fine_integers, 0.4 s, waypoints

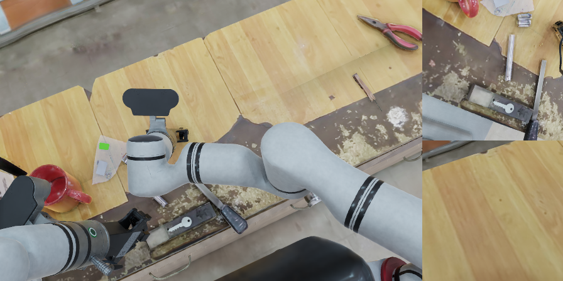R 443 0 16, 40 -19 -90, -42 -91 1, 44. L 233 121 219, 0 -35 -94, 44 -84 32, 0. Camera 135 44 911, 27 -13 -95, -43 -90 0
44331,-36,1568,28912,-6372,6678,4417,23336,12055,21923,27183,6248,-1176,0

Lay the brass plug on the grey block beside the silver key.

44335,-129,1524,28906,-6395,6661,0,23340,12052,21927,27190,6250,-1187,0
